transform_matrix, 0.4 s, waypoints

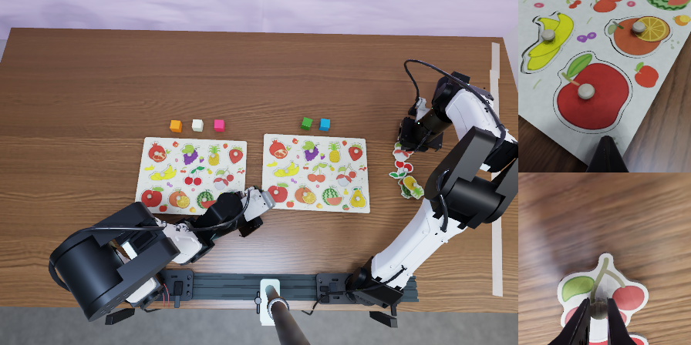R 374 -419 20, -4 0 -100, -28 -96 1, 11. L 204 -21 18, 42 -70 -58, -86 -51 0, 0. Camera 60 0 795, 29 -1 -96, 1 -100 1
right matrix: 0.959 -0.281 -0.043 0.374 -0.281 -0.960 -0.001 -0.419 -0.041 0.013 -0.999 0.020; gripper: 0.011
left matrix: 0.293 -0.861 0.416 0.204 -0.503 -0.509 -0.699 -0.021 0.813 -0.005 -0.582 0.018; gripper: 0.000

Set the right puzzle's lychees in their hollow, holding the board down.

right matrix: 0.959 -0.280 -0.049 0.371 -0.280 -0.960 0.000 -0.416 -0.047 0.014 -0.999 0.060; gripper: 0.004
left matrix: 0.341 -0.854 0.393 0.197 -0.557 -0.520 -0.648 -0.010 0.757 0.002 -0.653 0.001
